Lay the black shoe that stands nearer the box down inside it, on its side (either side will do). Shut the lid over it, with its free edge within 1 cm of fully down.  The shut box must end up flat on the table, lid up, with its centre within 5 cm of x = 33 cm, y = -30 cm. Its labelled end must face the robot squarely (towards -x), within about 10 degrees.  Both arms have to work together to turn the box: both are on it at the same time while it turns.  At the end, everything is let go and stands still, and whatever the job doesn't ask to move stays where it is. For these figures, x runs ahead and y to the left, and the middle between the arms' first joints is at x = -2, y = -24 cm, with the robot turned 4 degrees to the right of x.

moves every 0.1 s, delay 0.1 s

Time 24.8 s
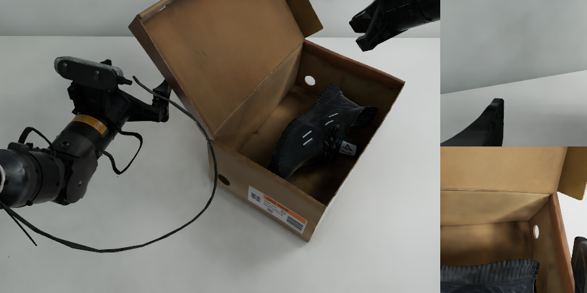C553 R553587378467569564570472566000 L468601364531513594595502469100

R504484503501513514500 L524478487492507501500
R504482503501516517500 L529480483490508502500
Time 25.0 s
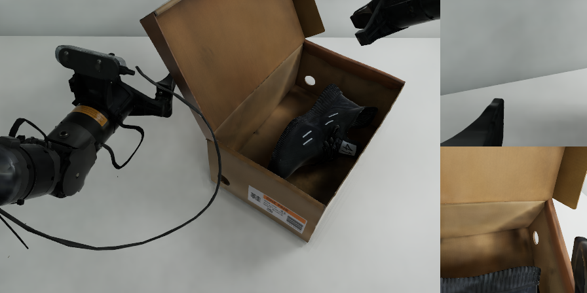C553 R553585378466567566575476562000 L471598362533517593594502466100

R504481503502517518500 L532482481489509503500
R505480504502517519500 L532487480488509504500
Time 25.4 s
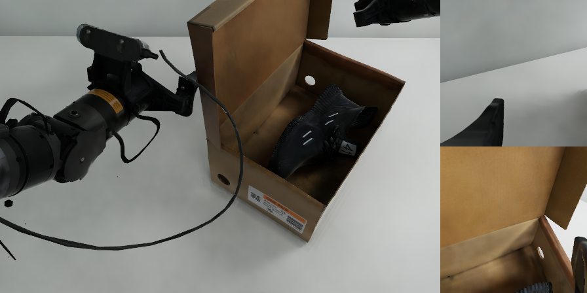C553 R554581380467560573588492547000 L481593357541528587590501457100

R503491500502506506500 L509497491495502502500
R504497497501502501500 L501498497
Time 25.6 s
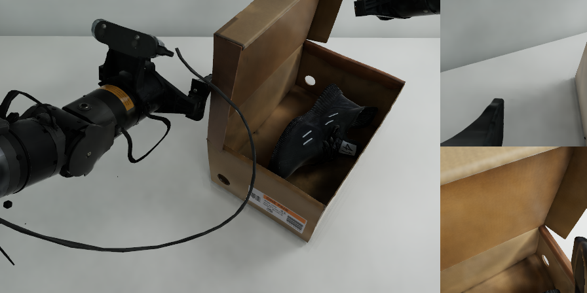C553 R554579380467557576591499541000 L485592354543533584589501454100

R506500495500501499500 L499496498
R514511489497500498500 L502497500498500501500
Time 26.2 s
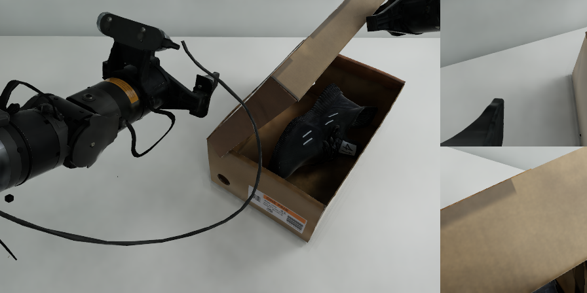C553 R560585377470560574592500538000 L487591355543537582588500453100

R517523484494498496500 L509507502494502504500
R516527485493498496500 L511510502492502504500
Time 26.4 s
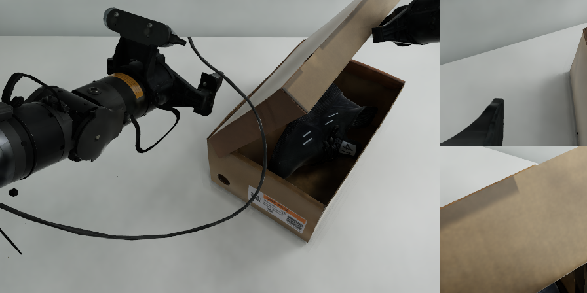C553 R563589375471563572592499538000 L488591355544539581588500452100

R516530484493498496500 L513511503490502505500
R513527486494498497500 L512510502491501504500
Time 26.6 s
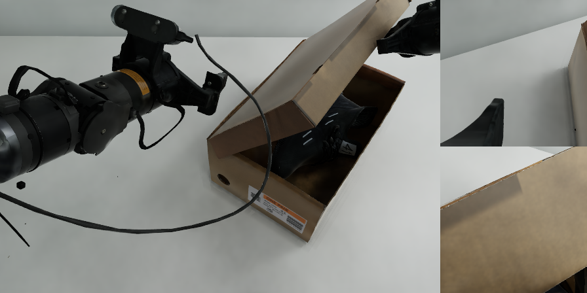C553 R566593373472566570592499538000 L490592355543543579587501452100

R512530487494499497500 L513511503490502505494
R512533489494499497500 L514512504489502506494
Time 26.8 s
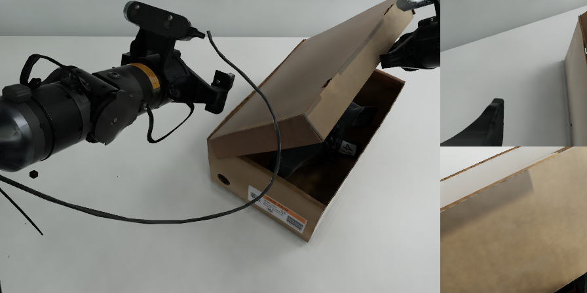C553 R568598370472569567592499539000 L493593356543548577587500451099

R514534488494499496500 L517514504488503507494
R515534487494499496500 L518514503487504506500
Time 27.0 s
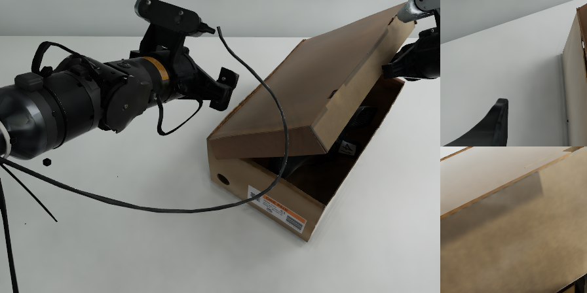C553 R570602369473571565592499539000 L495594357543553574586501450094

R519529486495499497500 L517515503487504506495
R522524485496499498500 L517515503486505506500
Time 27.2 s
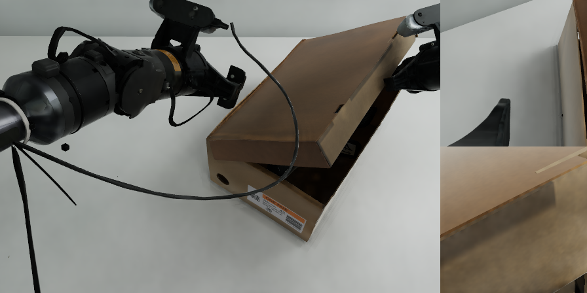C553 R572607366474574562592499539000 L498596358542558569585500448091

R524515483497499498500 L516515503486505505495
R525509481 L516515502486505505500
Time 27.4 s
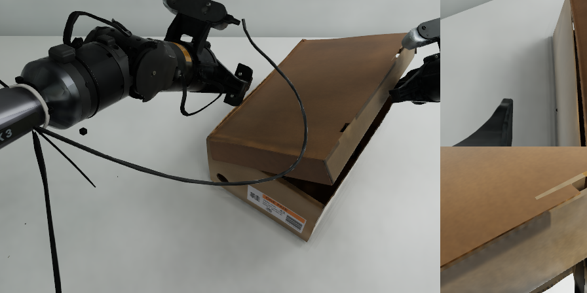C553 R575611364475575561592499539000 L501597359542564564584499446088

R516501481496504503514 L516515501487506505495
R507495481495508507509 L515515501487506504500
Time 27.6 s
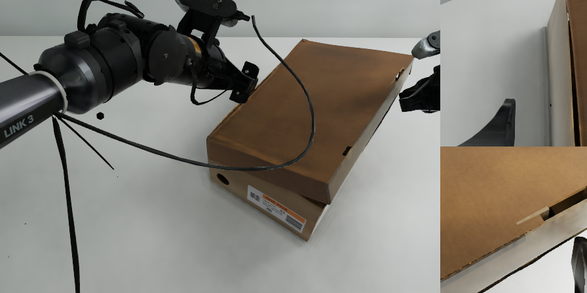C553 R580613362476576560593499538002 L504599360542569559583497444085

R497491483493513511524 L514515501487507504500
R493491483491515512518 L514515501486507503500
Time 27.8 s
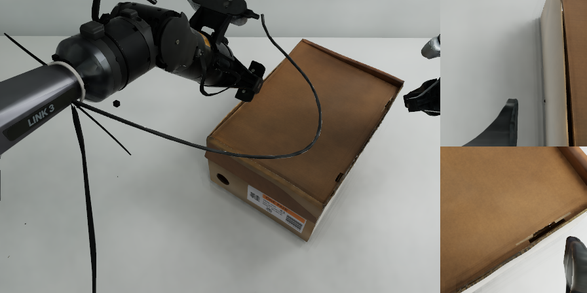C553 R581611360477576560595504532013 L507601361543573553581495441083

R490493484489516512527 L512515501486507503500
R487495484489516512518 L510515501487507503500
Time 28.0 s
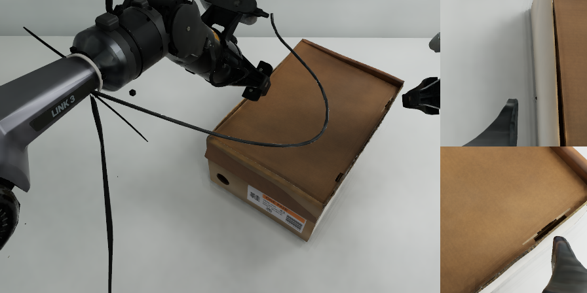C553 R580610358477577560597512522030 L510603361544577546578492438083

R483497485489516512525 L509513500487507503500
R483497486489516512517 L508511500487508502500
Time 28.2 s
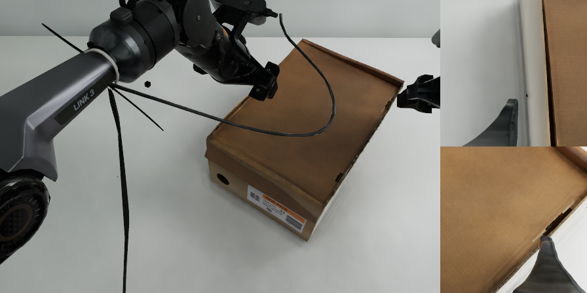C553 R579609357478579558597520511047 L513604361545580539576489436083

R482499486489516512524 L505517499488506502500
R482499487489516511516 L502525498488505503500
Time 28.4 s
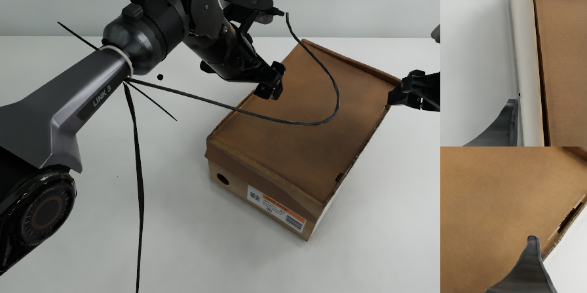C553 R576608355478580556596527500062 L515606362546583532573486433083

R482499488489517511513 L501527497491503503500
R483499488489517511505 L501524496493501503500
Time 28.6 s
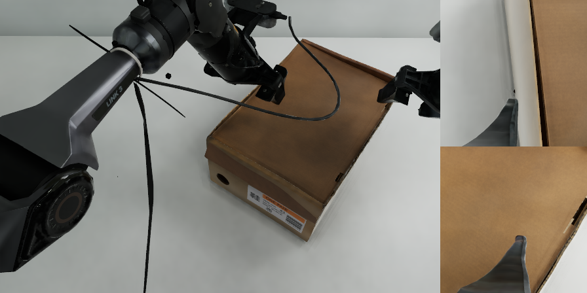C553 R573608354477581554593534488075 L516609361545585527572483432083

R485498489490517511500 L499514497496500502500
R486497491491517510500 L497506499
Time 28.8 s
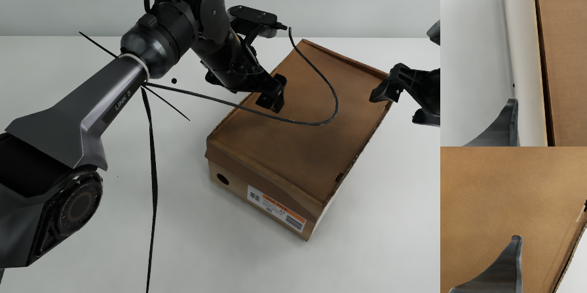C553 R570609352477583551589539476078 L516613361544586524571482432083

R488501493493512507500 L497502499
R490504495496507504500 L497502499
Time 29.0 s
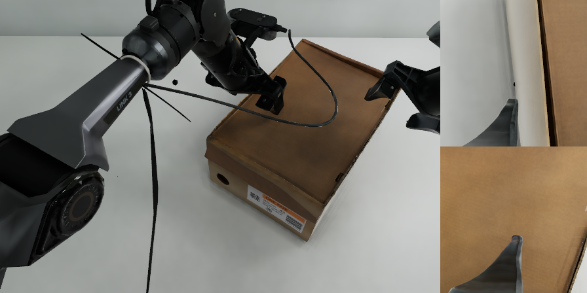C553 R568609352477584550583543465078 L516614361544587524571482432083

R493506497498502501500 L497501499
R495508498498501500500 L497502499
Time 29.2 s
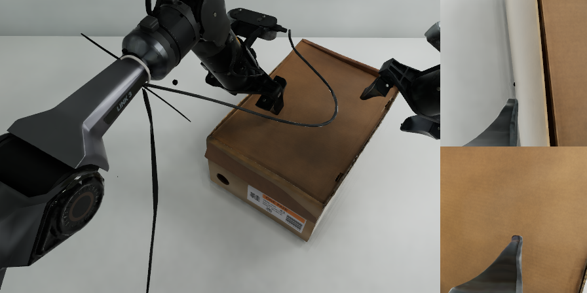C553 R566609351477584549580545460078 L516614361544587524571482432083

R496509498498501500500 L497501499
R497511498 L497501499
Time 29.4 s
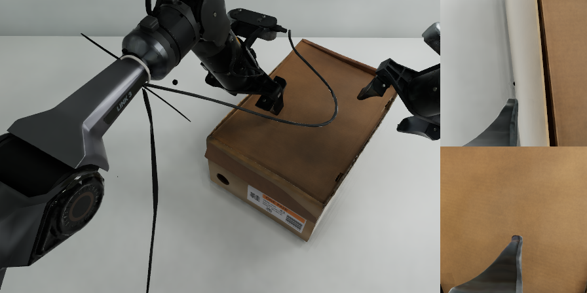C553 R565609351476584549579546459078 L516614361544587523571482432083

R497513498498501500500 L498501500
R498510499
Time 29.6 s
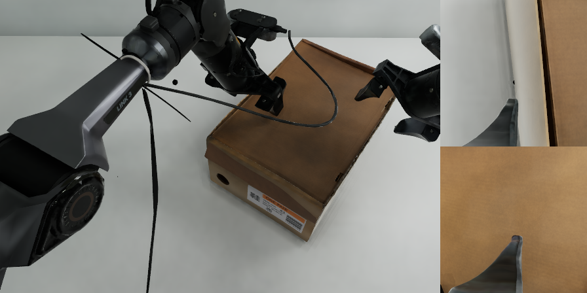C553 R564610351476584549578546458078 L516614361544587523571482432083

R499508499
R500505498
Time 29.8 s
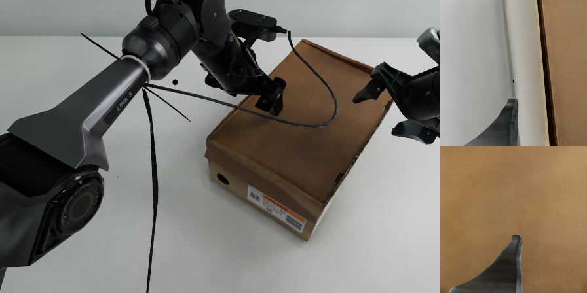C553 R564612351477584548578546457078 L516614360544587523571482432083

R500504498
R501504498
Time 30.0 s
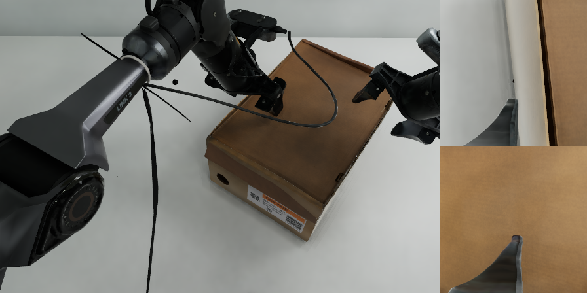C553 R564612351477584548578546457078 L516614360544587522571482433083

R501505498
R501504498
R501503499
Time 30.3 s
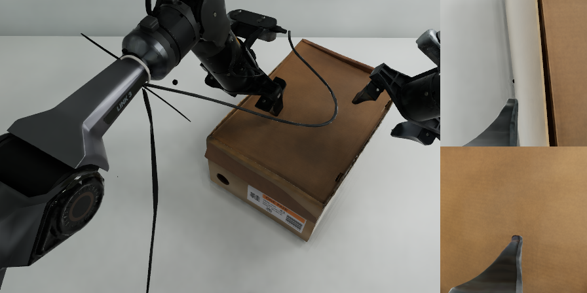C553 R564612351477584548578546457078 L516614360544587522572482433083

hold
hold
